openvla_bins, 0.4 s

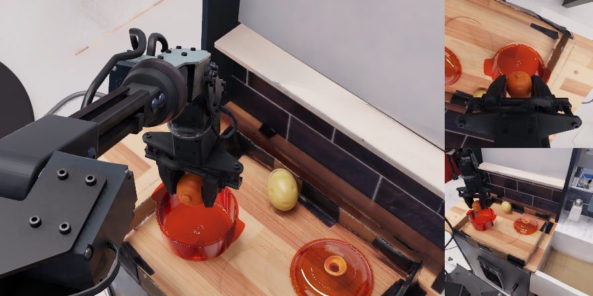R -29 36 626, 1 62 78, -92 -31 26, 30. Camera 597, 0 -62 -79

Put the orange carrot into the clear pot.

129 135 133 126 127 128 74
